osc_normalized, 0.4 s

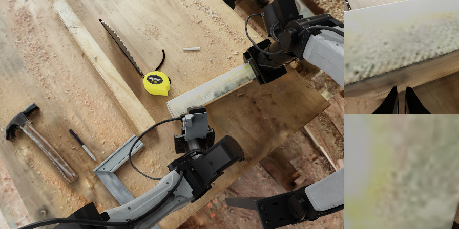R 389 -290 109, 25 5 -97, -94 -25 -25, 50. L 294 -73 85, 89 -7 -46, -8 -100 0, 9. Camera 106 19 701, 33 -8 -94, -24 -97 0

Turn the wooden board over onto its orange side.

[-0.059, -0.011, -0.013, 0.042, -0.139, 0.006, 0.81, -0.039, -0.009, -0.019, 0.000, -0.002, 0.003, 0.81]
